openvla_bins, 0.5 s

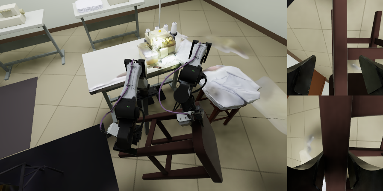R 249 138 647, 34 94 3, -82 28 49, 40. L -35 243 672, -6 74 66, 19 -65 74, 87. Camera 844, -5 -60 -80

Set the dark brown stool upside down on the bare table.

128 128 128 128 127 128 0 128 128 128 128 128 128 255
